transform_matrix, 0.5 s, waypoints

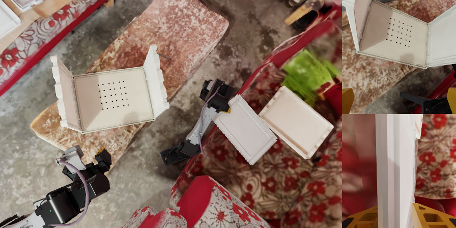R 112 -677 -60, -79 -61 -12, -9 -8 99, 21. L 134 79 357, 63 -33 -70, 0 -90 43, 93. Camera 97 -22 1249, 9 -24 -97, -36 -91 20
right matrix: 0.612 -0.091 -0.786 0.112 -0.791 -0.075 -0.607 -0.677 -0.004 0.993 -0.118 -0.060; gripper: 0.021
left matrix: 0.774 -0.002 0.633 0.134 0.269 -0.904 -0.332 0.079 0.573 0.428 -0.699 0.357; gripper: 0.093

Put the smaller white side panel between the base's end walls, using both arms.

right matrix: 0.583 -0.142 -0.800 0.110 -0.812 -0.125 -0.570 -0.664 -0.019 0.982 -0.188 0.033; gripper: 0.000
left matrix: 0.774 -0.002 0.633 0.134 0.269 -0.904 -0.331 0.079 0.573 0.427 -0.700 0.357; gripper: 0.094
